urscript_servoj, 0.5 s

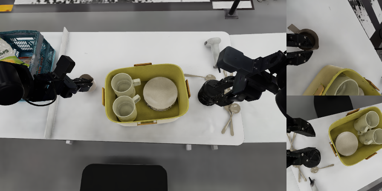R joints -81 -95 94 -112 -30 29 56, 362 -425 240, 13 31 -94, 93 -37 0, 31. L joints -65 44 -93 -96 76 35 15, 482 84 89, 40 -39 -83, -71 -70 -2, 8. Camera 141 -202 845, 35 5 -94, -1 -100 -5
servoj([-1.4217, -1.6502, 1.6380, -1.9625, -0.5268, 0.5105, 0.9704]) # right
rq_move(173) # right
servoj([-1.1292, 0.7617, -1.6241, -1.6753, 1.3283, 0.6057, 0.2611]) # left
rq_move(234) # left

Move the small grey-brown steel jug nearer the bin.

servoj([-1.4296, -1.5746, 1.6323, -2.1092, -0.6062, 0.6900, 0.8499]) # right
rq_move(172) # right
servoj([-0.8993, 1.0236, -1.5923, -2.0754, 1.3147, 0.5153, 0.5221]) # left
rq_move(255) # left
